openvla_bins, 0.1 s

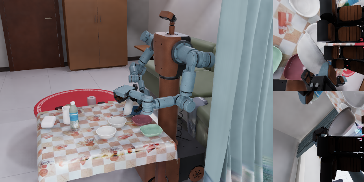R -32 59 1962, -74 -34 -59, -41 -46 79, 130, tips -78 -47 123, -118 -192 102, -93 -206 97, -14 -81 61, 5 -92 53. L -67 57 1843, 18 82 54, -90 -9 43, 0, tips -67 89 90, -70 109 105, -38 90 79, -12 82 61, 8 92 53. Camera 894, 0 -94 -34

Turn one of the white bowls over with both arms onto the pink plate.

120 128 124 112 142 123 233 128 128 128 128 128 128 128 128 128 128 128 128 128 128 128 118 119 134 131 118 131 0 128 128 128 128 128 128 128 128 128 128 128 128 128 128 128
